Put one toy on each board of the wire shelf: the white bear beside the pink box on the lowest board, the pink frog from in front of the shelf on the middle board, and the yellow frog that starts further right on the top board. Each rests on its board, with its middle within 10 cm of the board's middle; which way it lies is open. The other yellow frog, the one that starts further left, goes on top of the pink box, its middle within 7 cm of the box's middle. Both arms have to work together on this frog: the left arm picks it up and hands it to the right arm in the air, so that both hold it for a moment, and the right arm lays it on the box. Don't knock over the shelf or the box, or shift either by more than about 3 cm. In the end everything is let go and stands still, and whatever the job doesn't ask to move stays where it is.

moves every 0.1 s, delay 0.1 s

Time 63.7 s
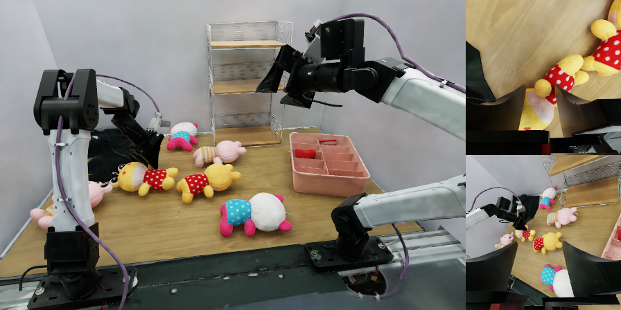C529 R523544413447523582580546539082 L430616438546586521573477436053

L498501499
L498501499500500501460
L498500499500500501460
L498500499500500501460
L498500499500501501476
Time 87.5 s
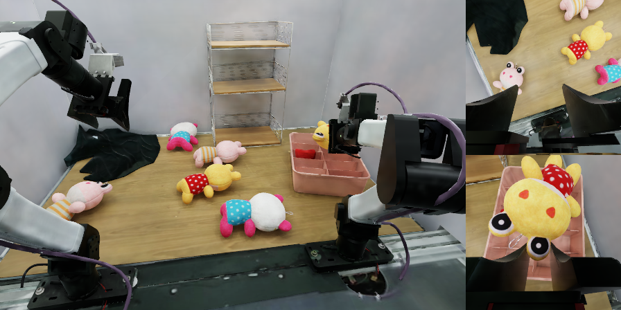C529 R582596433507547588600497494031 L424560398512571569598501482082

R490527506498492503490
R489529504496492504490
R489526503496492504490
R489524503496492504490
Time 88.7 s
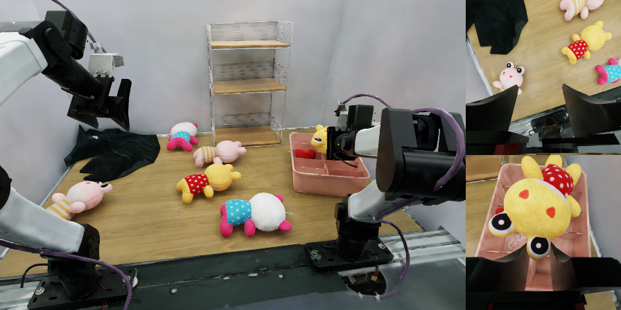C529 R582601434506544589600496495031 L424560398512571569598501482082

R489520499494493504490
R489521499494493504490
R489521499494493504490
R489521499494493504490
R489521499493493504490
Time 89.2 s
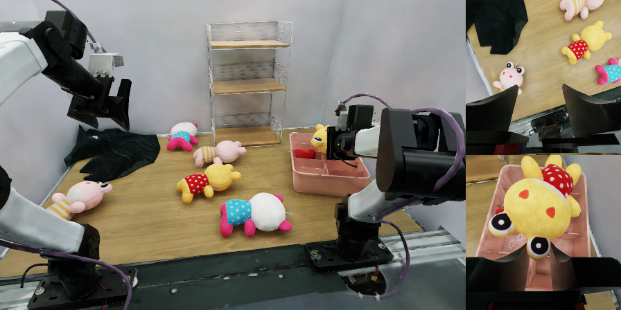C529 R582601435506544590600496495031 L424560398512571569598501482082

R489521499493493504490
R490519498494493504490
R490515498495494503490
R491514498496494503490
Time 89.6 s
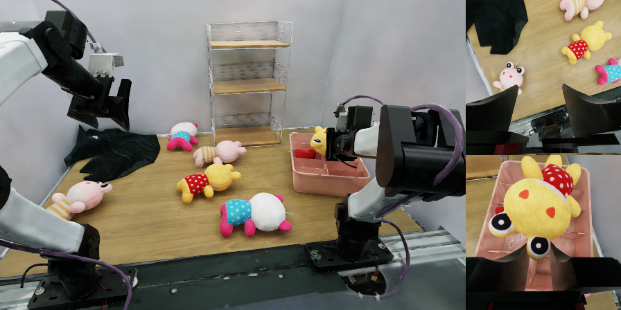C529 R582603435505546589600497496031 L424560398512571569598501482082

R491514498496494503490
R491514498496494503490
R491513499496494503490
R491512499496494503490
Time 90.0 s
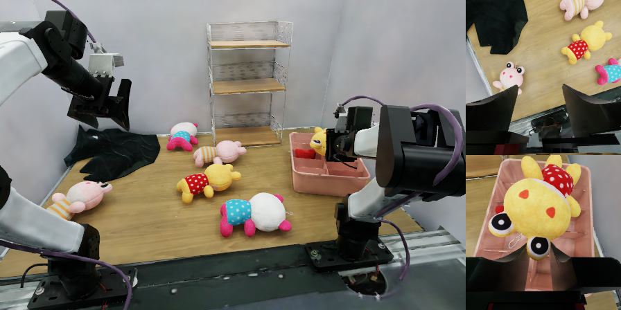C529 R581603434505546589600497496031 L424560398512571569598501482082

R492512499496495503490
R492512499496495503490
R492512499496495503490
R492512499496495503490
R492512499496495503490
R492511499496495503490
R494509499497496502490
R495507498498497502490
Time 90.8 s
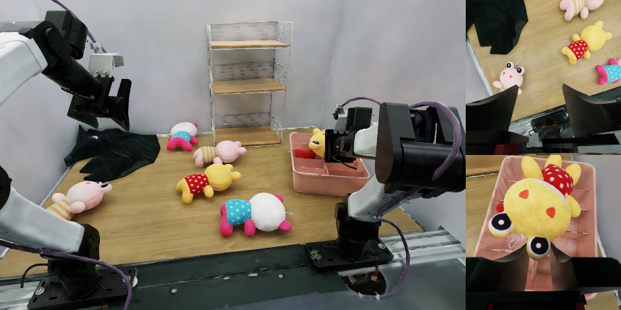C529 R581605435502547588600498499031 L424560398512571569598501482082

R495506498498497502490
R495506498498498502490
R496506498497498501490
R496507498497498501490
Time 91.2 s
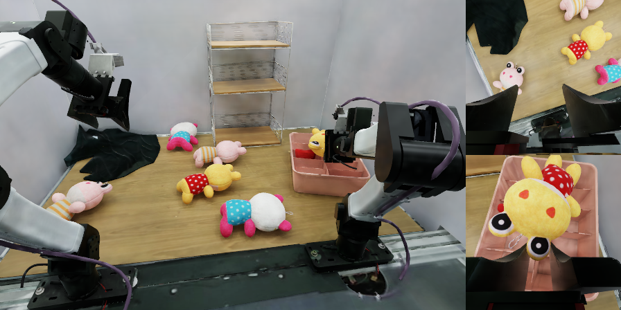C529 R580605435501547588600498500031 L424560398512571569598501482082

R496510498497498501490
R496513498497498501490
R496513497498498501490
R496512497497498502490
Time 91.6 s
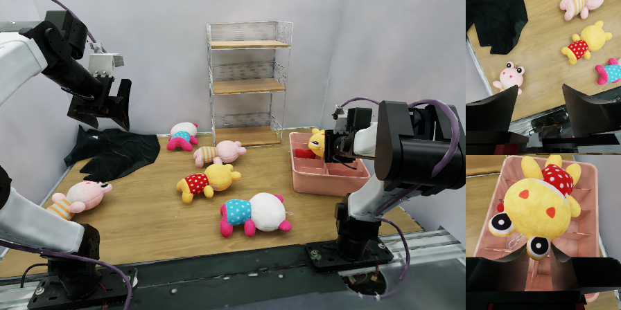C529 R580605435501546589600498500031 L424560398512571569598501482082

R496511496497499502532
R496511496496499502532
R496511495496499502530
R496509496496499502500
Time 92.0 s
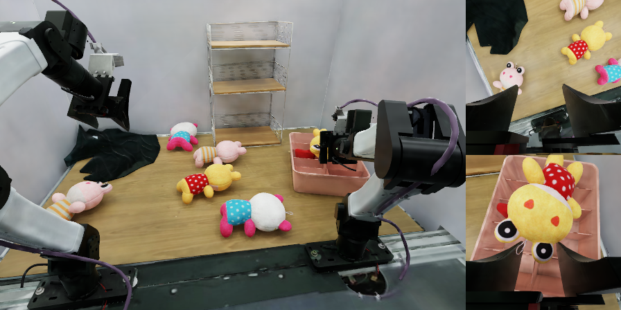C529 R580606435501546589600498500062 L424560398512571569598501482082

R496508496497499502500
R496508496497499502500
R496508496497499502500
R495501493495498502500
R494494490494497503500
R492489484492495504500
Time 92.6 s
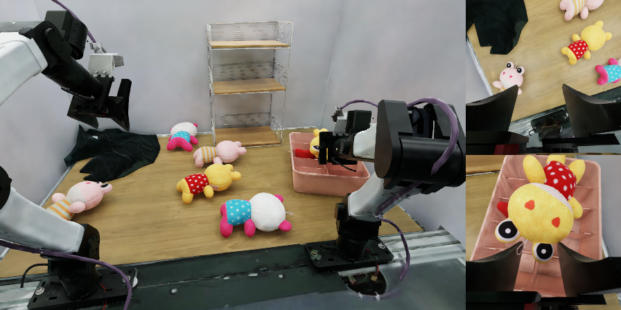C529 R579607434499549587600499502062 L424560398512571569598501482082

R491481482492494504500
R489478480491492504500
R486483476488491504500
R482487469485490504500
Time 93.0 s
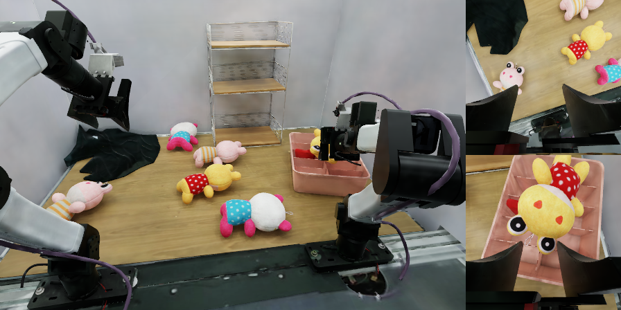C529 R578600430493552585600502507062 L424560398512571569598501482082

R479487464483489504500
R476485457481487503500
R474484454480486502500
R474488454480487501500
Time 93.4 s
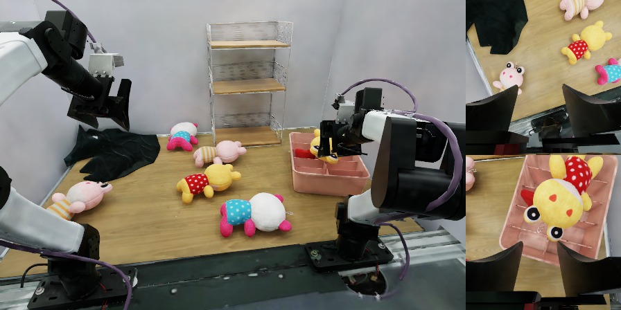C529 R573594423485561578599504516062 L424560398512571569598501482082

R471492450480487500500
R469493447480486499500
R470492447481487497500
R473492447483488494494
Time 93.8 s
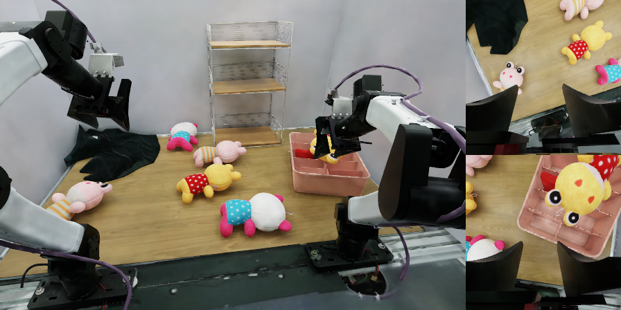C529 R565590412475571566596507528062 L424560398512571569598501482082

R476494446483489492494
R478496445484490491500
R481498446485492490500
R483501447487494489500
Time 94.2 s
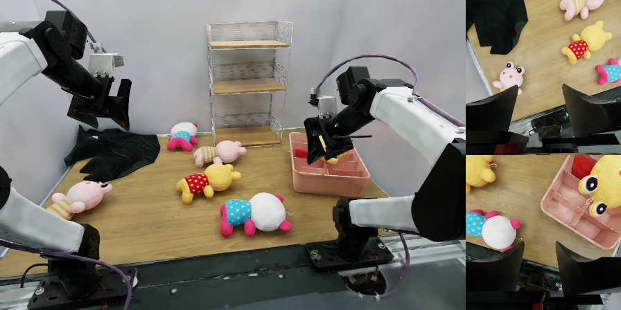C529 R554587399470579554589504545057 L424560398512571569598501482082

R485503448488496488500
R488506451491498486500
R491508456494500485500
R494510461497502485500
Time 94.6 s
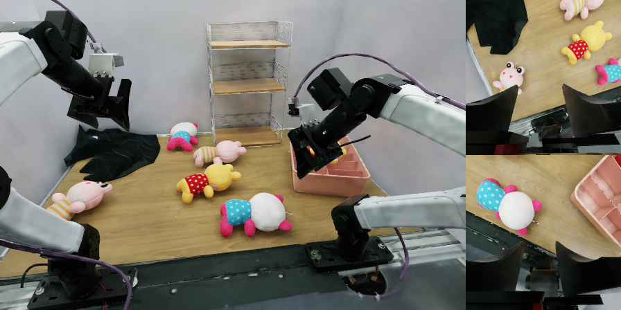C529 R543589383467585541578501563057 L424560398512571569598501482082

R496516469501503484500
R497521475504504484500
R498523481506504486500
R502527490508503487500
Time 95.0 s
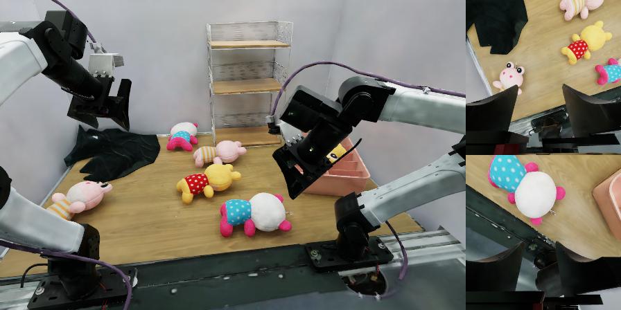C529 R536594371472589536570493571057 L424560398512571569598501482082

R505525498509503489500
R504522503510502492500
R502517505509500494500
R501513505509499495500
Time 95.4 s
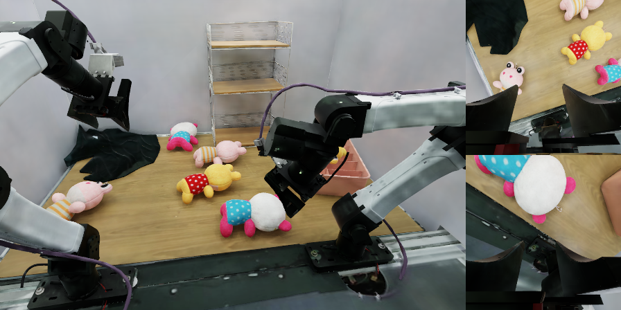C529 R535603368479590538567485572057 L424560398512571569598501482082

R502509506508500496500
R504508507508499496500
R505508508508499496500
R507509509508499495500
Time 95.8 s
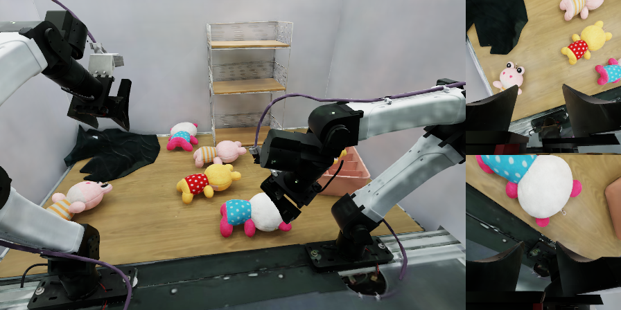C529 R534606368479589540566483573057 L424560398512571569598501482082

R507509508508498494500
R507507508508498494500
R508504508507498495500
R509502509507499495500
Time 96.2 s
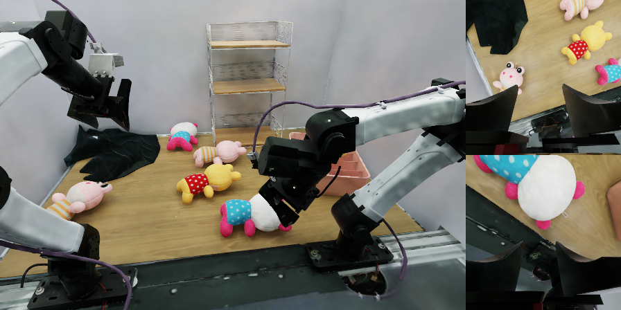C529 R533608368479589541565481574057 L424560398512571569598501482082

R509500509506499495500
R510499509506499495500
R511499508506499495500
R511500507506499495500
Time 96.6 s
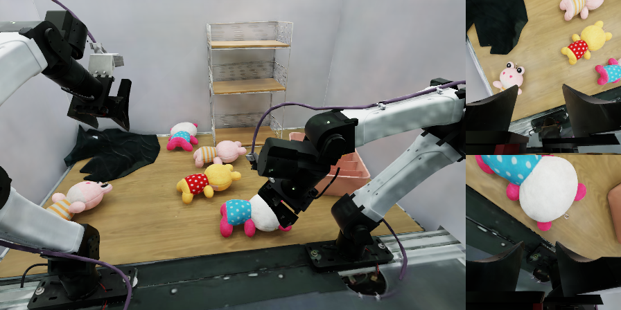C529 R532609368478589541564481575057 L424560398512571569598501482082

R511500507506500495500
R511500508506500495500
R511499508506500495500
R511499508506500495500
R512499508506500495500
R512499508506500495500
R512499508506500495500
R512499508506500495500
R512499508506500495500
R511499507505500495500
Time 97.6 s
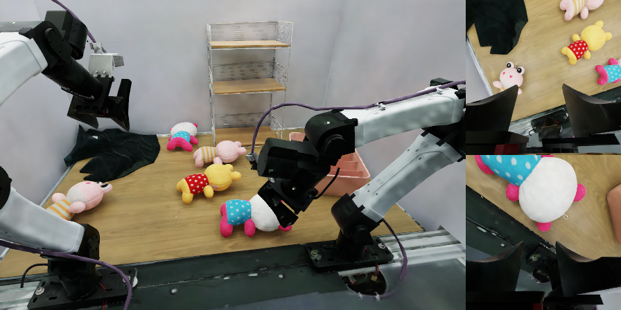C529 R533608368479588543564480574057 L424560398512571569598501482082

R510500505504500495500
R508500504503500496500
R506500502502500497500
R505500501
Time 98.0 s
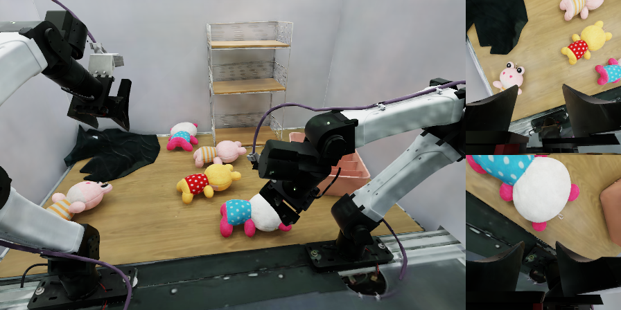C529 R534608370480587545564476573057 L424560398512571569598501482082

R505500501
R504501501
R504501501
R504501501
R504501501
R503506502
R502512503
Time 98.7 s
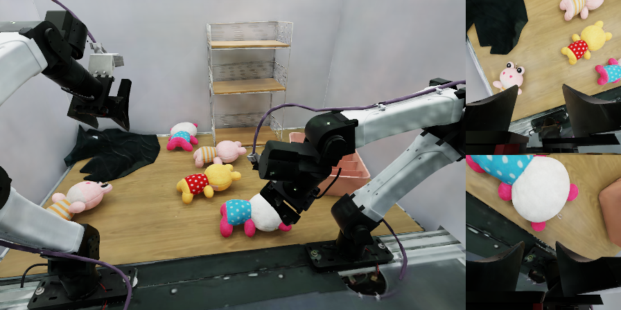C529 R535608370481587546563475574057 L424560398512571569598501482082

R499523506
R493527507
R489526508
R486521508499501503500
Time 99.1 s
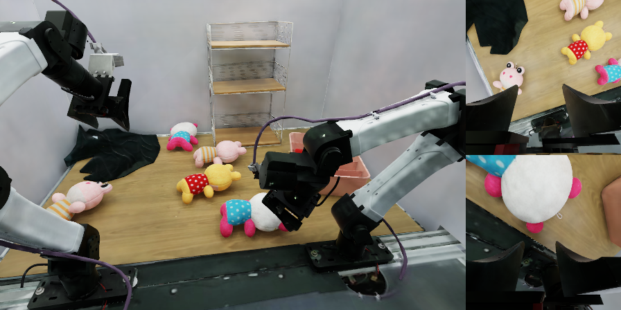C529 R537616371486587547562471573057 L424560398512571569598501482082

R484516507499500504500
R485514506499500504500
R487512504499499504500
R489510503498499504500
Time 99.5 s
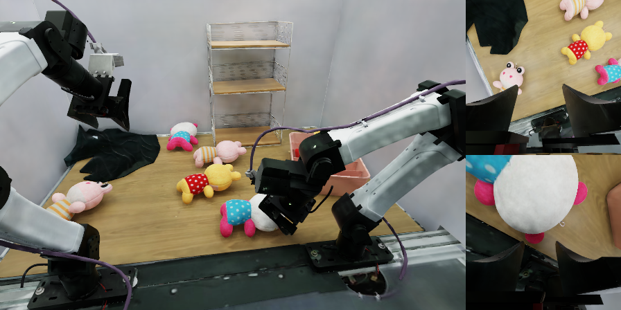C529 R535621374485587548562471573057 L424560398512571569598501482082

R490507501498500504500
R491507501498500503500
R491508501498500503500
R492510502498500502500
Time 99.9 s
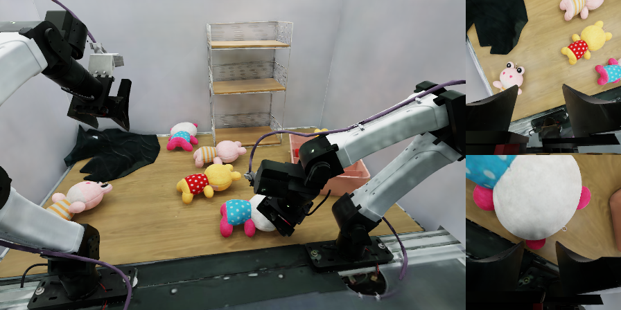C529 R535623375484586548562471573057 L424560398512571569598501482082

R492508501497500502500
R492504500497500502500
R492502499497500503500
R493501498497500503500
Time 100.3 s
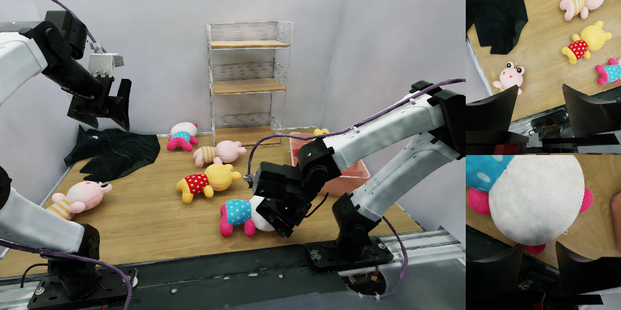C529 R534625376485586548562471572057 L424560398512571569598501482082

R494502497497500503500
R494502497497500502500
R495502497497500502500
R494501497497500502500
R494501497497500502500
R495501497497500502500
R494501497497500502500
R494501497497500502500
R494501497497500502500
R494501497497500502500
R495501497497500502500
R495501497497500502500
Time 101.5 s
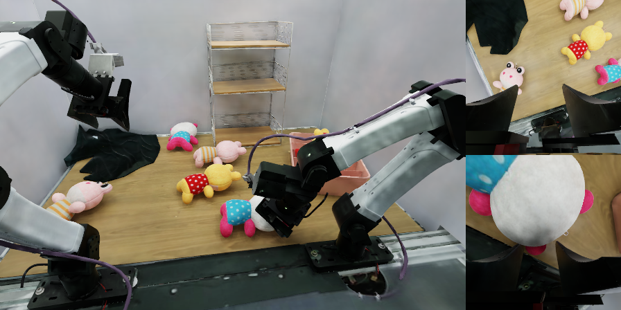C529 R534625376484586548563471573057 L424560398512571569598501482082

R496500498498500502500
R496500499
R497500499
R497500499
R497500499
R498500499
R497500499
R498500499
R498500499
R498500499
R498500499498500501460
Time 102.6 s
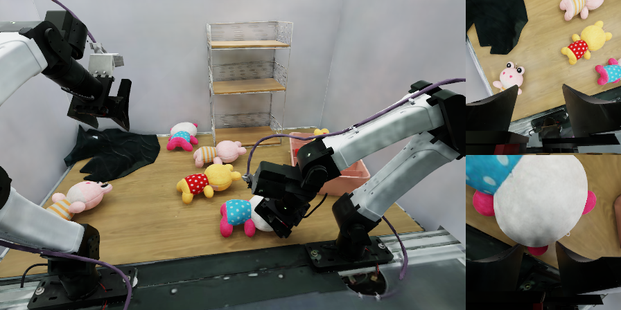C529 R533625375483586547563472573057 L424560398512571569598501482082

R498500499498500501460
R498500499498500501460
R498500499499500501469
R498500499499500501470
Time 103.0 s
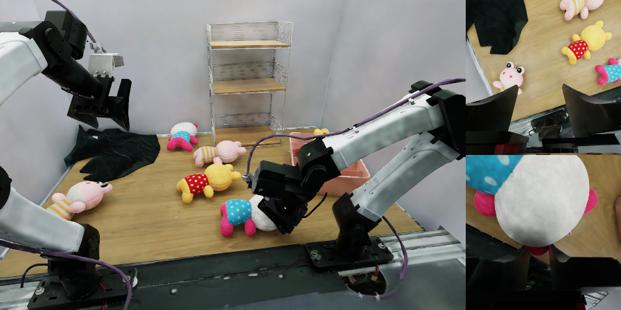C529 R533625375483587547563473573030 L424560398512571569598501482082

R498500499499500501470
R498500499
R498495499
R498490499
R498476499
R498461499
R497447499
R499442500
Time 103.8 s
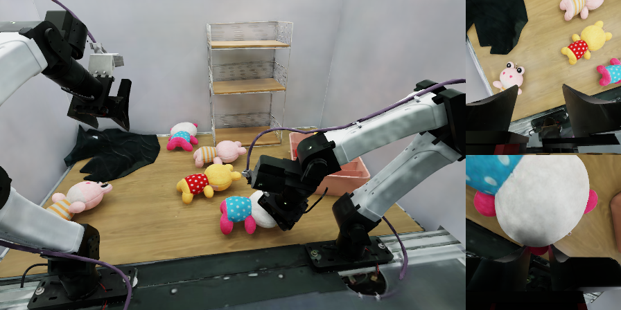C529 R532618375482587546563474573030 L424560398512571569598501482082

R505452500
R509464499
R511479499500500496490
R509487499
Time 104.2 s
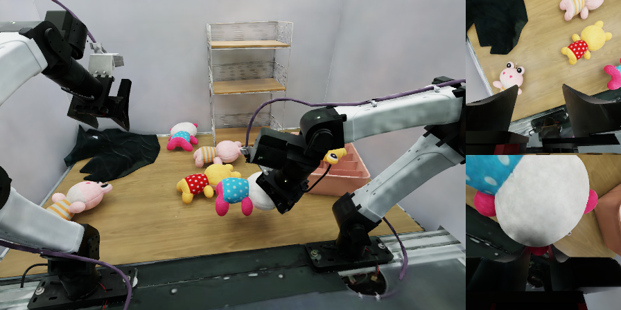C529 R531606375482587546563474573030 L424560398512571569598501482082

R505491499
R501491499
R499491500
R498491500
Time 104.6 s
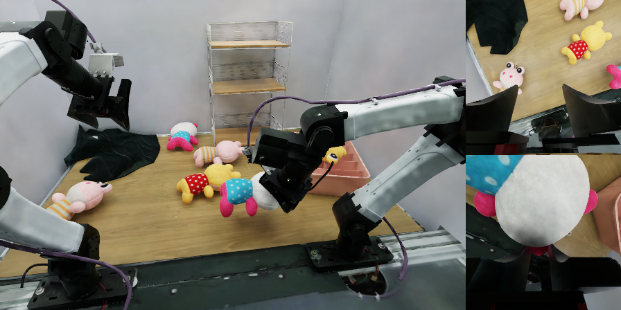C529 R533606375485588546562472573030 L424560398512571569598501482082

R497491500
R497491500
R497491500
R497491500
R497491500
R497492500
R498494500
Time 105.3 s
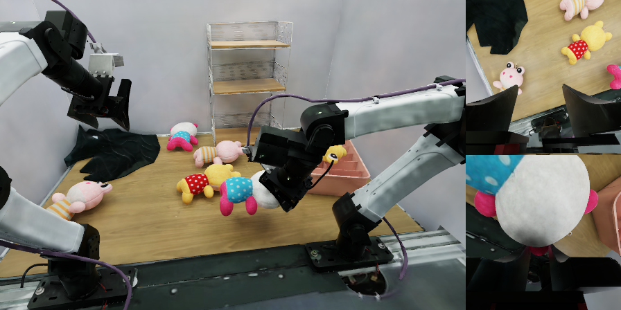C529 R533605375484587546563473573030 L424560398512571569598501482082

R500497500
hold
hold
hold
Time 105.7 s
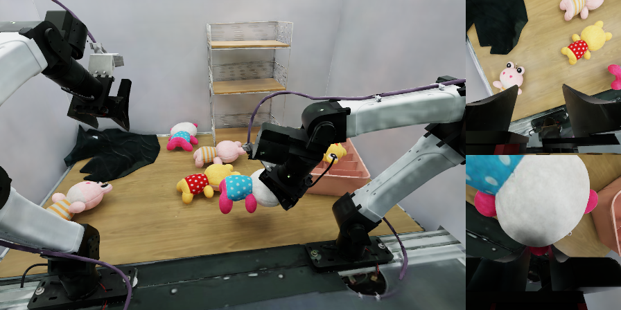C529 R533604375483587546563473573030 L424560398512571569598501482082

hold
R499494501500501502490
R500488502499502502490
R500472511499504504490
R500461520499505504490
R502456536499505505490
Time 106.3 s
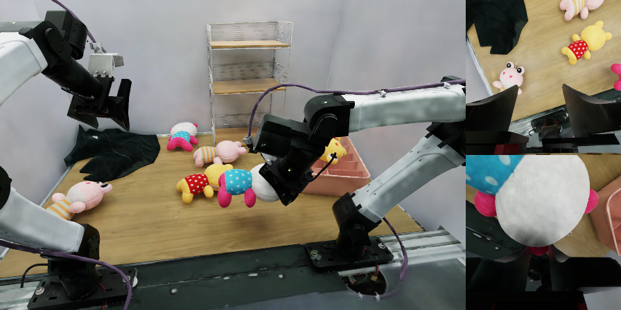C529 R532597378481586547567477570030 L424560398512571569598501482082

R503457545500503504490
R504469546501500503490
R500478543502497502490
R495486540502495501490
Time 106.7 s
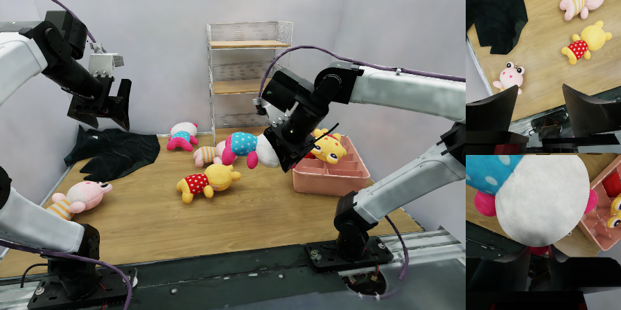C529 R535584392482584551576480561030 L424560398512571569598501482082

R490492529502493502490
R487491534504494504490
R486491539506495505490
R487489549508498506490
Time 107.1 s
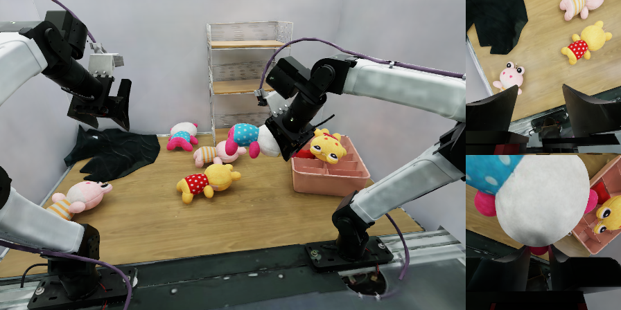C529 R536582401482584551576479562030 L424560398512571569598501482082

R486491541507498506490
R485494542509497506490
R485494545510497506490
R486495554512499506490
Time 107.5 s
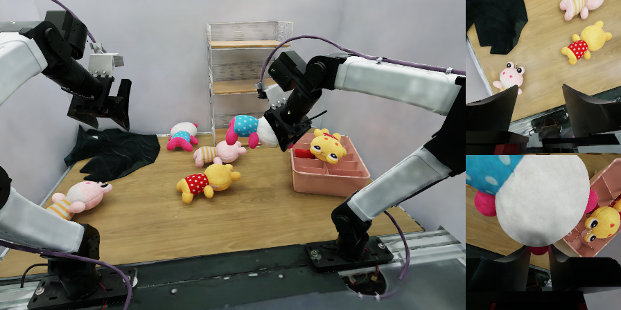C529 R535581411482581556577477559030 L424560398512571569598501482082

R487496545510499505490
R487497546511499504490
R487497548513499504490
R489500556515500504490
